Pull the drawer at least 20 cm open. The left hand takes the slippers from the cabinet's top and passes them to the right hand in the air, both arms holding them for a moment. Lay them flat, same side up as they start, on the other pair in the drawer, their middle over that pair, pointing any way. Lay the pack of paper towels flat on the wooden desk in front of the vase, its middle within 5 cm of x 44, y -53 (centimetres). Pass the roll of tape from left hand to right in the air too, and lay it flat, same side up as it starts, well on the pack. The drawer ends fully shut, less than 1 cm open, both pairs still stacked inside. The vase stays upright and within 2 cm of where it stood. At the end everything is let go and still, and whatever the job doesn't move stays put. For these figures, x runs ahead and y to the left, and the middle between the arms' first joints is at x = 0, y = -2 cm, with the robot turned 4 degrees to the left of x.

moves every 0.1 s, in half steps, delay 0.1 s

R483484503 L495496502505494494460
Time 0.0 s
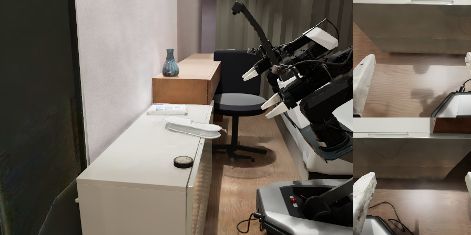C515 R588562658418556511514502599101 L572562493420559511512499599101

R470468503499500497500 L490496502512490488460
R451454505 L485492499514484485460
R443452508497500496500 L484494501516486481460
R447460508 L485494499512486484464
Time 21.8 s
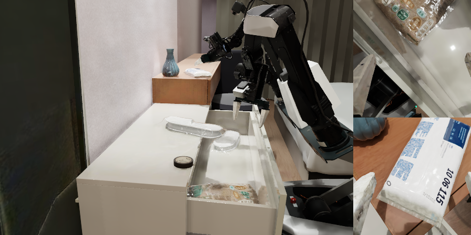C515 R537546693442549565573498568102 L563580521476596488433492574100

R519502432489472490500 L474506532497536512500
R520506430490472489500 L474506532497536512500
R521508428491472487500 L475506530497536512500
R519510427491472487500 L475506528497536512500
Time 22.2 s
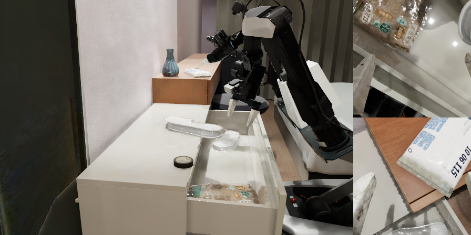C515 R541547680435557551560497580102 L556580528464593495455488589100

R518512425493472488500 L475506528497536512500
R518514425493472488500 L474506527497536512500
R518520420492470485500 L473508525496536513500
R518520420493470486500 L473508525496534513500
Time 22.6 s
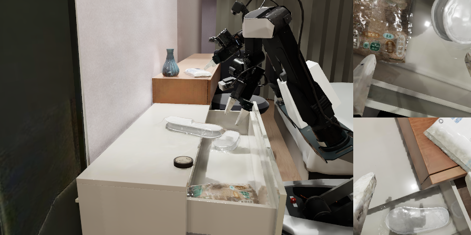C515 R544549668433564539547496588102 L552579534456590503479486597100

R518520420493470486500 L475510526497534512500
R519522418493470486500 L474510527497534512500
R519522418494470484500 L475510526495534511500
R517522417494470484500 L475510526495534511500
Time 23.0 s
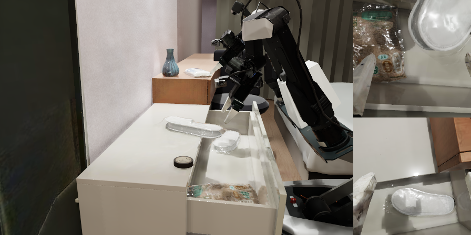C515 R548552654434571524530495595102 L546580540449585514506488599100

R516520419494470484500 L474510527497534512500
R517520422496472485500 L473510525497534512500
R516518425498474486500 L474510523495534511500
R515516432497476488500 L477510520496528509500
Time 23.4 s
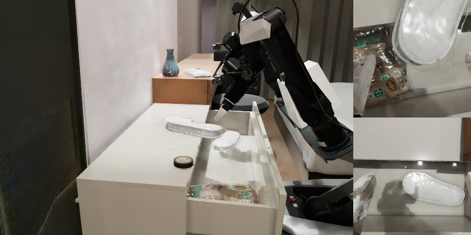C515 R552556638439579509510497599102 L540580546446580527535492593100

R512514448498480490500 L482510514497520507500
R511510459497484492500 L485510513497518505500
R510510465499488493500 L485508513497518505500
R508508469499488493500 L487508509496516505500
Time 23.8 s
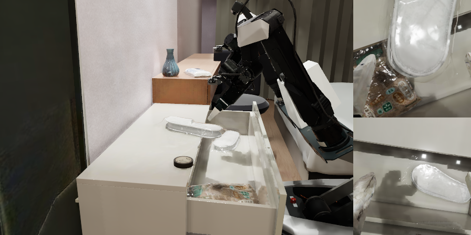C515 R553558631443582502501498600102 L538581549447578533548496588100

R506508474500490496500 L488506507498512504500
R505504480499494497500 L490506506499508502500
R504504482499494497500 L493506505496508503500
R504504482500492496500 L493508505496510503500
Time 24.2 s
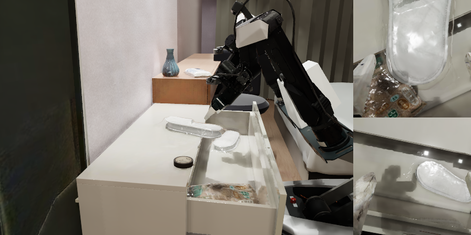C515 R554559626445583499496499600102 L536581551447577537555498583100

R504506482500492496500 L493508505499510502500
R504506482500494496500 L491508505499508502500
R504504487 L495506502
R504504491 L497506501
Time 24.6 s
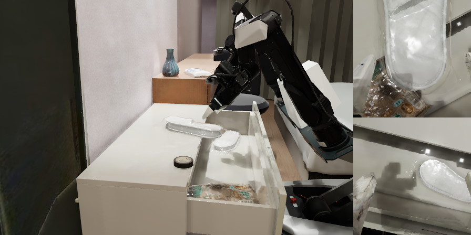C515 R555560623447585497492499600102 L535581552448576539560499580100

R503502495 L498506499
L498506499
L499506497
L501506498
L501504498
